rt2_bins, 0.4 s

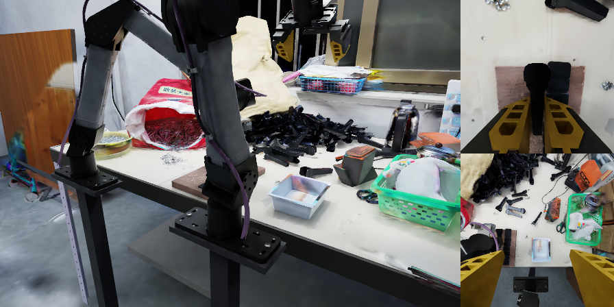R 274 -270 326, 49 0 -87, 1 -100 1, 93. L 279 -54 49, 33 -6 -94, -4 -100 5, 14. Camera -377 -501 337, 78 53 -33, 57 -82 0

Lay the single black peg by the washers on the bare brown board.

0 128 128 128 128 128 128 0 125 133 119 132 131 128 255
